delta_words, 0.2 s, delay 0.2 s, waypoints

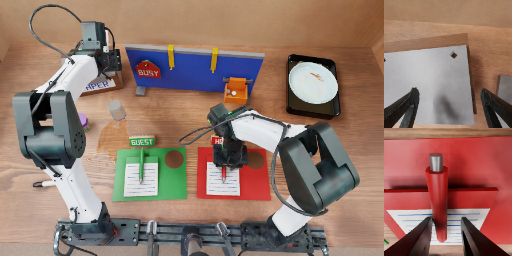R 116 770 247, -1 98 -20, 100 0 -6, 35. L -302 657 588, -25 73 64, 97 15 21, 75. Camera 799, 1 89 45, 100 -1 0

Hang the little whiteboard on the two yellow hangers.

R left 5 up 30 away 20 tipaway 3 cw 2 tipleft 2 L down 12 away 4 tipnear 1 open 1
